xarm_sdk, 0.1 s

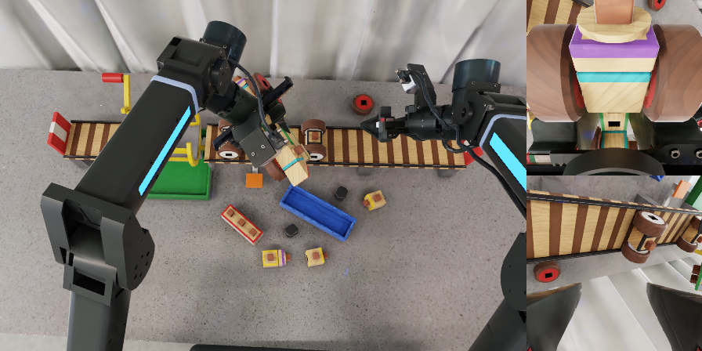R 481 -212 178, 36 57 -74, -26 82 50, 65. L 448 -22 219, -8 -61 -79, 37 -75 55, 31. Camera 150 3 845, 33 1 -94, -1 -100 -1
right.set_servo_cartesian([481.4, -212.1, 177.6, 146.0, 26.2, -178.9])
right.set_gripper_position(664)
left.set_servo_cartesian([448.2, -21.7, 218.5, 145.0, 16.5, 15.0])
left.set_gripper_position(318)

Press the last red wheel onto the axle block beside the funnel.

right.set_servo_cartesian([508.1, -216.5, 154.8, 151.8, 27.6, -175.3])
right.set_gripper_position(676)
left.set_servo_cartesian([453.9, -13.5, 217.6, 145.4, 12.7, 12.7])
left.set_gripper_position(0)
